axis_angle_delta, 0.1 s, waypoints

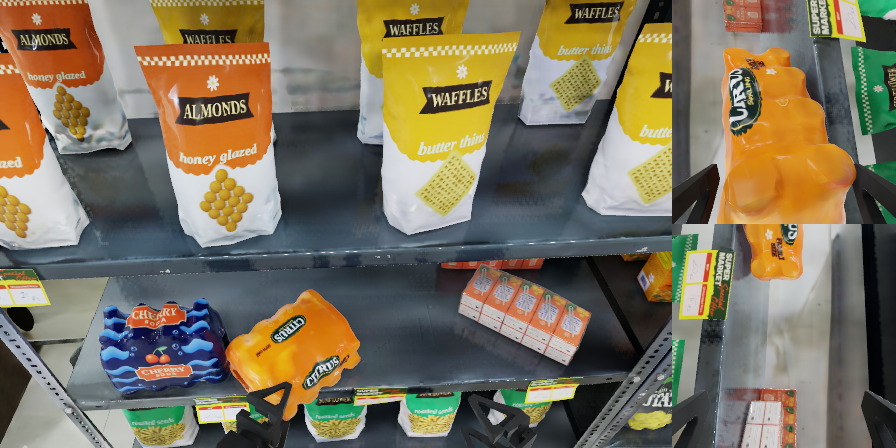R 348 -193 86, 82 57 -5, 4 3 100, 100. L 396 120 62, 82 -51 -25, -23 11 -97, 85. Camera -14 29 869, 73 -1 -68, -4 -100 -2

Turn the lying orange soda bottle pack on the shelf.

right position: 0.7 1.1 0.0; rotation: -0.89 -0.07 -0.45 0.1; gripper: 10.0
left position: 0.0 0.7 0.0; rotation: 0.45 -0.07 0.89 1.2; gripper: 9.9
